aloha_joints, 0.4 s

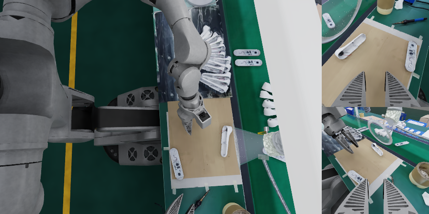R joints -133 -49 62 -130 36 -36 57, 204 -354 149, 50 50 -71, 71 -71 0, 42. L joints 5 37 78 -117 -103 64 36, 285 -82 70, 22 -41 -88, -88 -48 0, 54. Base. Camera 130 -138 845, 1 20 -98, 100 -7 0
[0.081, 0.649, 1.353, -2.041, -1.799, 1.114, 0.631, 0.45, -2.325, -0.857, 1.083, -2.265, 0.628, -0.628, 0.988, 0.35, 0.000, 0.000, 0.000]

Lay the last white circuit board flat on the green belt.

[0.035, 0.550, 1.434, -2.037, -1.743, 1.099, 0.566, 0.47, -2.325, -0.857, 1.083, -2.265, 0.628, -0.628, 0.988, 0.35, 0.000, 0.000, 0.000]
